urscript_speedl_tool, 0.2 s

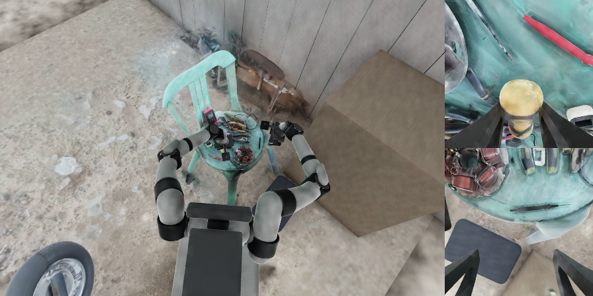R 282 1190 695, -33 94 9, 24 -1 97, 69. L 27 1274 686, 1 99 14, -99 3 -15, 33. Camera 1319, 2 88 47, 100 -2 0

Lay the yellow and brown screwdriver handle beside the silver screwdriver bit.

speedl(in_tool([0.000, 0.000, 0.000, 0.00, 0.00, 0.00]), a=5) # right
rq_move(56) # right
speedl(in_tool([0.075, -0.017, -0.014, -0.07, -0.02, -0.55]), a=5) # left
rq_move(178) # left
